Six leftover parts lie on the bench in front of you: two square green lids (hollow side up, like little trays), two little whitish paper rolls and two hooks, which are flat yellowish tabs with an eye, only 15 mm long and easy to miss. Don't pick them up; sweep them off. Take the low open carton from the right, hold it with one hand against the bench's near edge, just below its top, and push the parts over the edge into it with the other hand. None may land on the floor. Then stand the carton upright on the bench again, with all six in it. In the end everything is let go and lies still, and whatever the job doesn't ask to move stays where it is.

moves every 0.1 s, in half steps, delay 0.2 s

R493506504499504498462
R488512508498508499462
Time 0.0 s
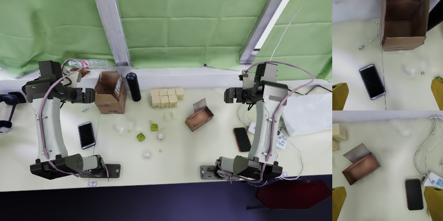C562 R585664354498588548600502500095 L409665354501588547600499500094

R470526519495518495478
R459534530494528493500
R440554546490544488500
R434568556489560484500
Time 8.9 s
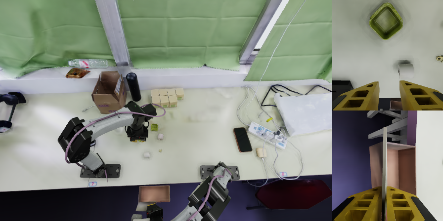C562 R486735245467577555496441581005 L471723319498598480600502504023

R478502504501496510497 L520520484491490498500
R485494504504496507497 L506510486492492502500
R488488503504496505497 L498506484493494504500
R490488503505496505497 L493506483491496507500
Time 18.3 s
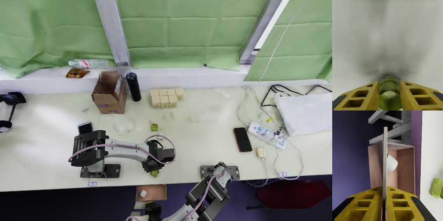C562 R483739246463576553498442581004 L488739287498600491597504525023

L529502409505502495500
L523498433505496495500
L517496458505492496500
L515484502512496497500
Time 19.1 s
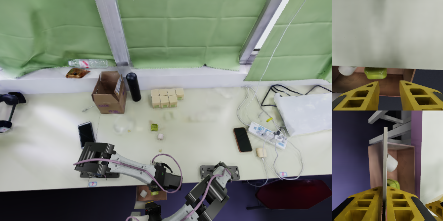C562 R483739246463576553497442581004 L495737268498600495599502513023

L509458668556540493500
L506474679561544496500
L507484683565548496500
L509494661561546496500
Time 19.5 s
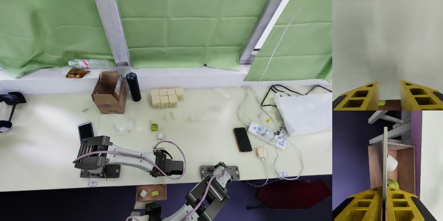C562 R483739246463576553497442581004 L496733289500599513600500503023

L515496643556542493500
L522512602543534490500
L524528570534524488500
L524528541524516489500
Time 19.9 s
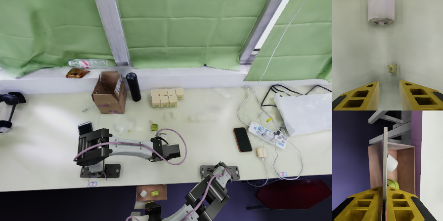C562 R483739246463576553497442581004 L495735312502594535599503485023

L522526525518510491500
L517514518514504492500
L513502515512502492500
L508498514511500495500
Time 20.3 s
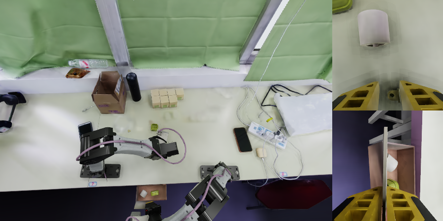C562 R483739246463576553497442581004 L496740317507591541597503476023

L504498513511500495500
L501498512512500497500
L501498512512500497500
L501498510508500498500
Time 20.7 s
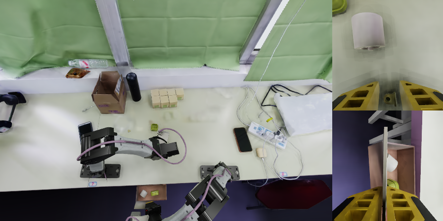C562 R483739246463576553497442581004 L498740318509591542597502476023

L502498508505500496500
L501498504
hold
hold
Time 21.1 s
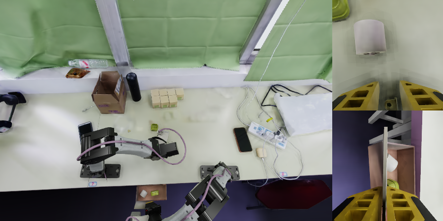C562 R483739246463576553497442581004 L498740319509589545597502476023

L502496499
L502496499
L501496498
L501496498
L501496498
L502496499
L502496499
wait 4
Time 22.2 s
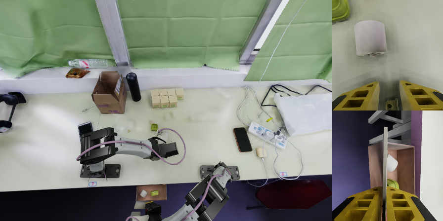C562 R483739246463576553497442581004 L498740319510588546597502476023

hold
L500504500500500500487
L502506499500500500487
L502510499500500500493
L502514499
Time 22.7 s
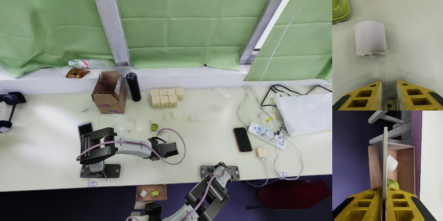C562 R483739246463576553497442581004 L498740319510588546597502476013

L499514488
L496514476
L487516454
L480514435
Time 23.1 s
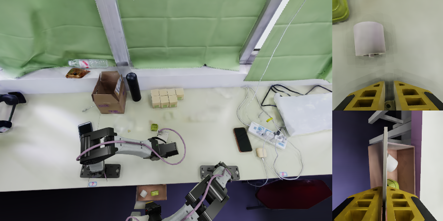C562 R483739246463576553497442581004 L498740319511588546597501475010

L475510424
L469508419
L465506420501492502500
L464504423502490501500
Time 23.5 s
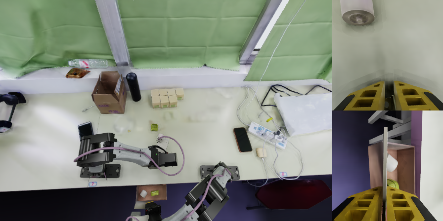C562 R483739246463576553497442581004 L497742308513589545596500472010

L460504424501490504500
L459504426499490504500
L459504426493488506500
L460504424490488507500
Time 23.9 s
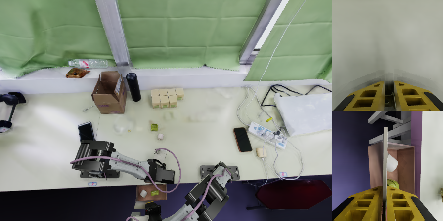C562 R483739246463576553497442581004 L494742294513589544596500471010

L463504419484490509500
L466504414480490510500
L467504418480490510500
L467506420482490509500
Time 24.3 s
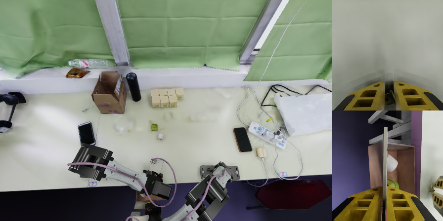C562 R483739246463576553497442581004 L490742281512591540596500472010

L470502444486492510500
L473498464491492511500
L474480497494490510500
L476460517498490509500
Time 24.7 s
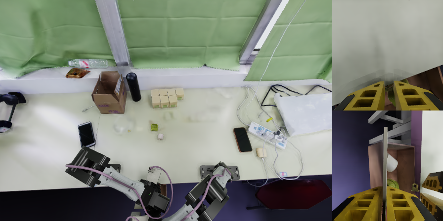C562 R483739246463576553497442581004 L487741270511594532596498473010

L461446554502482508512
L448440583504474507512
L429458617508466508507
L409480642512464513500
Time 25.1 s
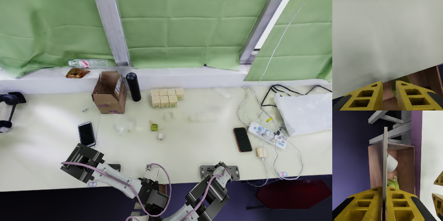C562 R483739246463576553497442581004 L486735273510595531598497478018

L400500654515464517500
L403506653515468517500
L413506649514472515500
L418506647514474513500
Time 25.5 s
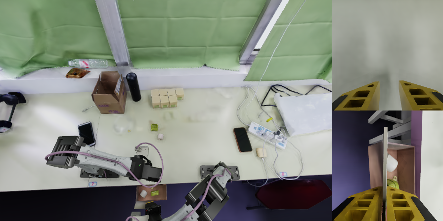C562 R483739246463576553497442581004 L474730295502594534600497503021

L427506647513476511500
L429506648513476509500
L434508645513480509500
L440508641512482507500
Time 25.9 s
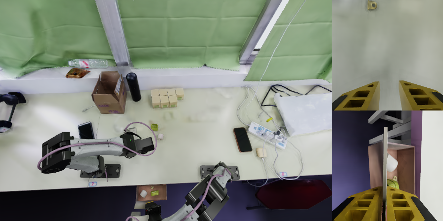C562 R483739246463576553497442581004 L461730319489592538596500526021

L451516622510488507500
L463522606508490508500
L485536575507498504500
L500548554507502502500
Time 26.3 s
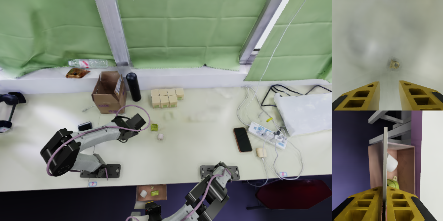C562 R483739246463576553497442581004 L448732339480590539590502543021

L507544533506504500500
L503542518
L499528511
L498518509
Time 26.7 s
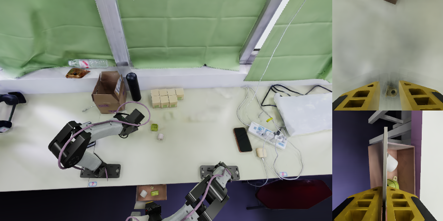C562 R483739246463576553497442581004 L448737346479589540590501543021

L495514505
L494514502
L492514500
L491514498
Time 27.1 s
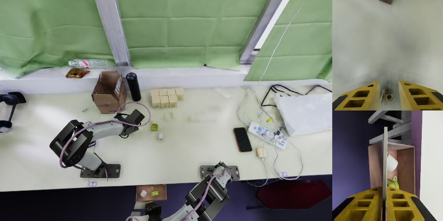C562 R483739246463576553497442581004 L449738347481589542590499543021

L491512498
L494508500
L498504501
hold
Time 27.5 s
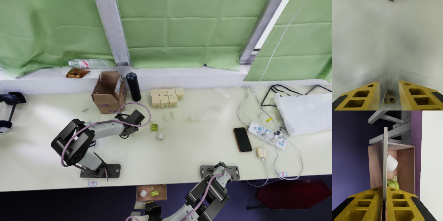C562 R483739246463576553497442581004 L448740347480589541590501543021

hold
hold
hold
L498502501500500500489
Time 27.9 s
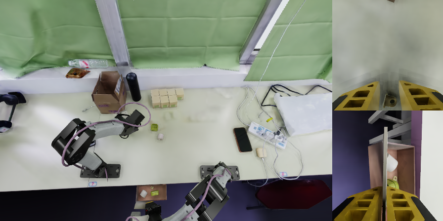C562 R483739246463576553497442581004 L448740347479589541590501543021

L499504502500500500489
L498508507500500500493
L497510511
L499510504
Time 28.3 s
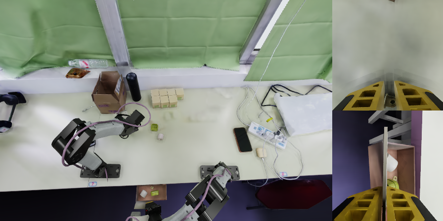C562 R483739246463576553497442581004 L447741347479589541590502543011

L503506497
L513504480
L520504461
L530504436
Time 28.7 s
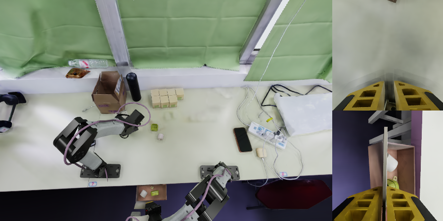C562 R483739246463576553497442581004 L447742348478588542590502543010

L537504417495498497500
L536504405493496496500
L530504400493492498500
L524504398493488498500
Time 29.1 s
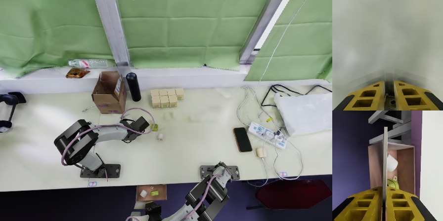C562 R483739246463576553497442581004 L453742341480587546592501539010

L522504399491488498500
L518504402492486500500
L519504403492486500500
L523504402492486500500
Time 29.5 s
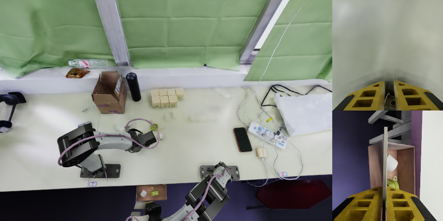C562 R483739246463576553497442581004 L460742328482586547593500537010

L525504402490484501500
L525504402490494501500
L525502404490502501500
L523502404490514501500
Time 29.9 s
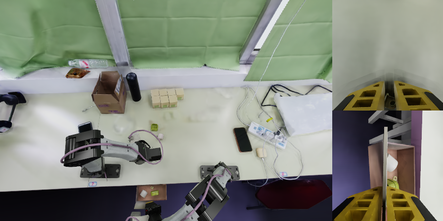C562 R483739246463576553497442581004 L466742314482586548593500536010

L526504406490520503500
L528504405488526503500
L530502405488528503500
L527502403482522501500
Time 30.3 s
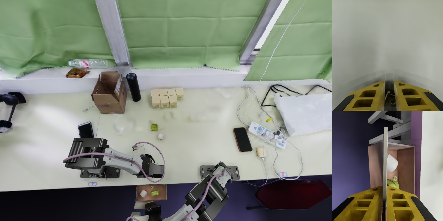C562 R483739246463576553497442581004 L472742301488586550597499524010

L527504401477518500500
L522504400473516501500
L517504398472520504500
L513504397472520506500
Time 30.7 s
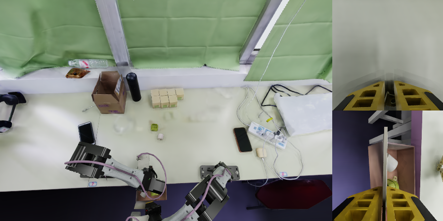C562 R483739246463576553497442581004 L477742288497588547600499508010

L509502398472520506500
L505498420477514506500
L500494442481508507500
L497474476486504508500
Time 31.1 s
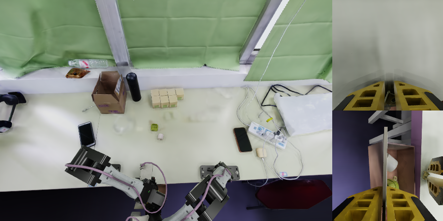C562 R483739246463576553497442581004 L481742274503592538600499495010

L496454501490504507500
L496438545490508509512
L500426581488512508512
L505436621484518511507
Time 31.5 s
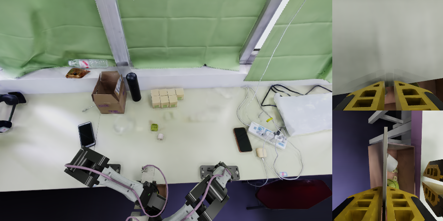C562 R483739246463576553497442581004 L482740271504594533600499492013

L503454638483528513500
L503478645481536516500
L509488643480544512500
L522490639479548506500
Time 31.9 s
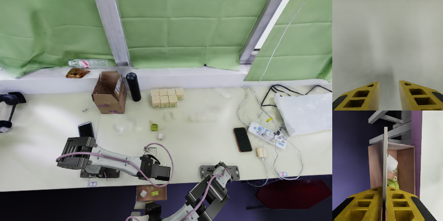C562 R483739246463576553497442581004 L484731294502596528600500493022

L537490639478548502500
L545492641477548500500
L544494643479548500500
L540492638479546498500
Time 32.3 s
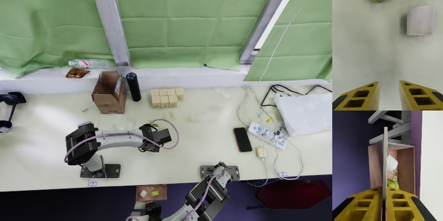C562 R483739246463576553497442581004 L484731321498598520598505482022

L534490630479544498500
L526492603479538500500
L521492581481534499500
L514494544484526500500
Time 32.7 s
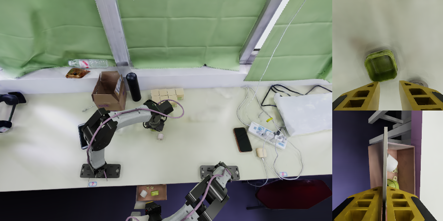C562 R483739246463576553497442581004 L490731347501599514595504468022

L510494522485520500500
L508494500485514500500
L508492492489510497500
L506492492491506496500
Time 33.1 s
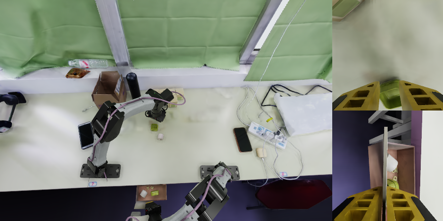C562 R483739246463576553497442581004 L491732358500600510590504458022

L506494492491502496500
L508492492493500496500
L509492493492500494500
L509494495495500495500
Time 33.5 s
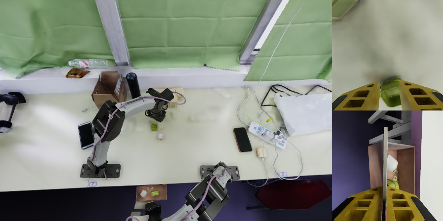C562 R483739246463576553497442581004 L491732358499600508589504455022

L505496496
L503500497
hold
hold
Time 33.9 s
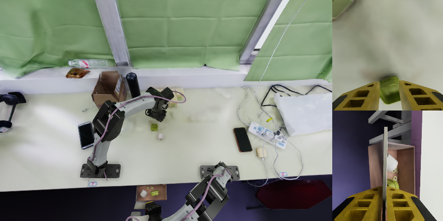C562 R483739246463576553497442581004 L492730357501600505589501455022

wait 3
L501512502
L501522502
L500540500
L497554497
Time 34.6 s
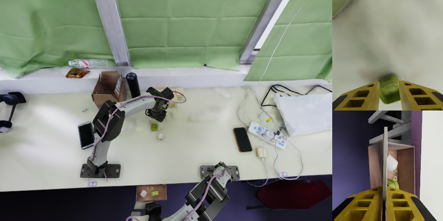C562 R483739246463576553497442581004 L492731357501600504589501455022

L487546475498500501500
L478532456
L475512449490496503500
L480488451487492504500
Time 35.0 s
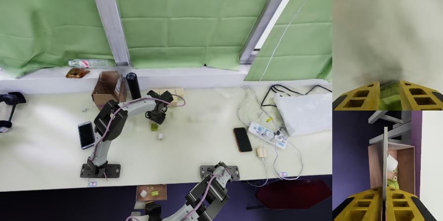C562 R483739246463576553497442581004 L490739355499600502589502455022

L484472442489474499500
L469472419492458500500
L462474399496444499500
L465478396499436498500
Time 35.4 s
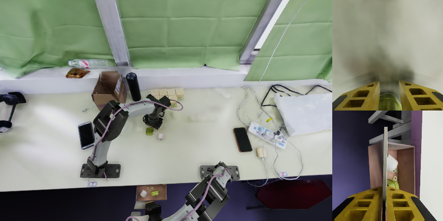C562 R483739246463576553497442581004 L485742347495600495592502460022

L482484399505440495500
L494488402506446492500
L503490398506462492500
L507490396504474493500
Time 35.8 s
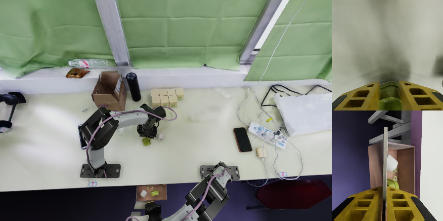C562 R483739246463576553497442581004 L478740330494599491599504484022

L506490395504482493500
L504492393503486495500
L499494392503486495500
L499494390503486495500
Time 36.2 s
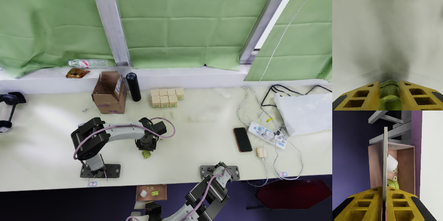C562 R483739246463576553497442581004 L478739312496600492600504492022

L497496391503486495500
L497498391503486495500
L497500393501484496500
L495500393501484496500
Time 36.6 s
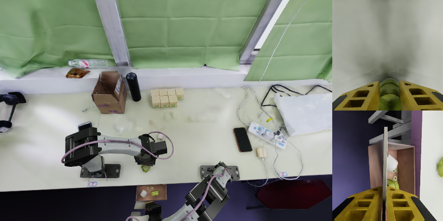C562 R483739246463576553497442581004 L478739294496600493600503491022

L494498398501484496500
L495496400501484496500
L496494424499484496500
L498492447499484498500
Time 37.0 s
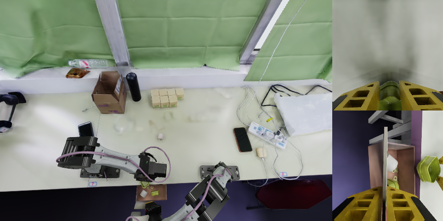C562 R483739246463576553497442581004 L478740276497600494600503490022

L506482490498484499500
L512470522497488497500
L517454560496492499500
L516442589494496500500
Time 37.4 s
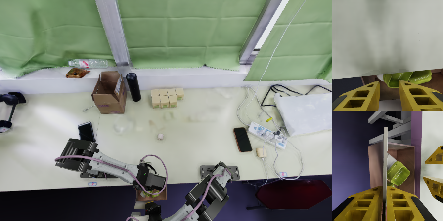C562 R483739246463576553497442581004 L478739268498600493600502495022

L521446619492502500500
L521456635489508499500
L517474643488512501500
L517492643487516506500
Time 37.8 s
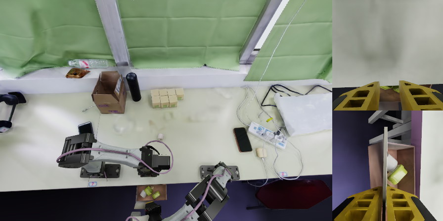C562 R483739246463576553497442581004 L484732284501600490600500505022

L518498638487518506500
L523496637486518502500
L523492635485518500500
L522490633484516500500
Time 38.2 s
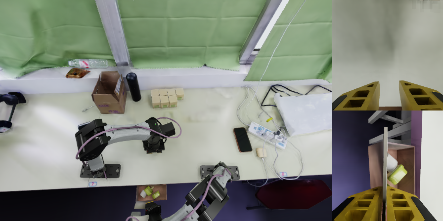C562 R483739246463576553497442581004 L490731311500599485600501507022

L516492612484516502500
L510492589485514504500
L499492548485512506500
L492492525487510506500
